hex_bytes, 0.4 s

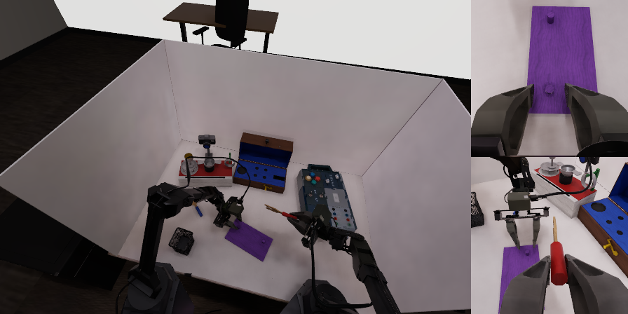R 228 721 301, -70 44 56, 61 -3 79, 13. L 39 943 358, 55 77 -31, -49 -1 -87, 38. Camera 987, 2 78 63, 100 -3 0

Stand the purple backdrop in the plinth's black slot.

8068057FF8028087FEFFF80580280580080080072B
